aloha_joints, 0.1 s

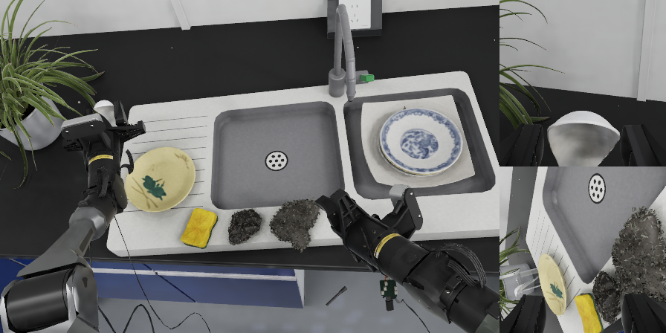R joints 44 78 -49 -3 9 94, 287 -23 196, 62 57 -54, -39 -38 -84, 42. L joints 15 104 -58 -2 -38 4, 506 438 220, 96 28 -5, 28 -96 -6, 42. Camera 19 -8 855, 48 17 -86, 7 -98 -16
[0.260, 1.822, -1.009, -0.038, -0.663, 0.077, 0.43, 0.760, 1.362, -0.851, -0.045, 0.165, 1.649, 0.42]

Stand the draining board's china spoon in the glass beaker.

[0.205, 1.900, -1.109, -0.254, -0.793, 0.412, 0.20, 0.763, 1.384, -0.844, -0.013, 0.215, 1.607, 0.43]
